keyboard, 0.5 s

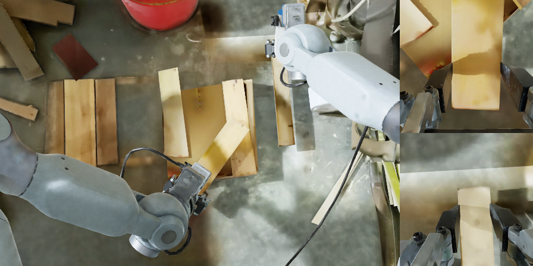R 191 1276 472, -2 94 35, 100 0 6, 32. L -12 1235 128, 19 94 30, 83 1 -56, 50. Camera 1330, 0 98 20, 100 0 0

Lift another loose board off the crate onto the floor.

R> d6 f36 w1 x12 L> a9 f7 s33 k1 e20 j1 x12
